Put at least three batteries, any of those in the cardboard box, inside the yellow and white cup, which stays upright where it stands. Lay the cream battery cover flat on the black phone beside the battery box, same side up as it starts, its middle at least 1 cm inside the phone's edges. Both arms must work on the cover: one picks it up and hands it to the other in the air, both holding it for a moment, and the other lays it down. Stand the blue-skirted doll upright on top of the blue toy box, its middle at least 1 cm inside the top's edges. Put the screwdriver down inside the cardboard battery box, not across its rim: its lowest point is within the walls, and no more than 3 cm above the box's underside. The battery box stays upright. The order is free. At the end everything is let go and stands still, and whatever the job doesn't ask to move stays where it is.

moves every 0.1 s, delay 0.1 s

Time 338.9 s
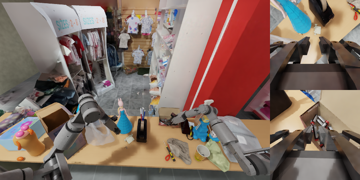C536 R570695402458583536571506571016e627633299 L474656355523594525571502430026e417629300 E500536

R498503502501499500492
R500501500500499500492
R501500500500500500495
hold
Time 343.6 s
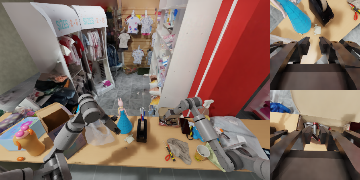C536 R572689405497590544600500507020e605632302 L474656355522594525571502430026e417629300 E500536

hold
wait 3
R500502502
R500504503
R500504503499501499500
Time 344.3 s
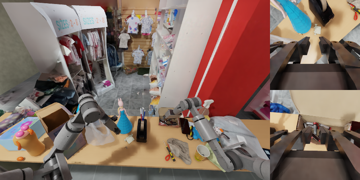C536 R571690406497590544600500506020e605632302 L474656355522594525571502430026e417629300 E500536

R500504503
R499503503
R500503502
R500503502
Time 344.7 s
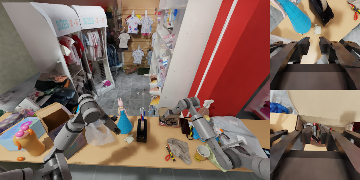C536 R571691407498590543600500505020e604631303 L474656355523594525571502430026e417629300 E500536

R499503502
R500503502
R500503502
R500503502
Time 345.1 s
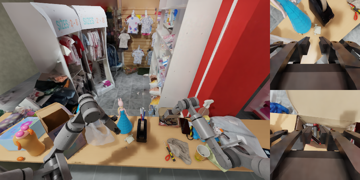C536 R571693408498590543600500505020e604631304 L474656355523594525571502430026e417629300 E500536

R500502502
R500502502
R499503502
R500503502
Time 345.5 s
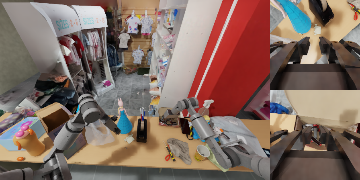C536 R571694409498590543600500505020e603631304 L474656355523594525571502430026e417629300 E500536

R500502501
hold
hold
hold
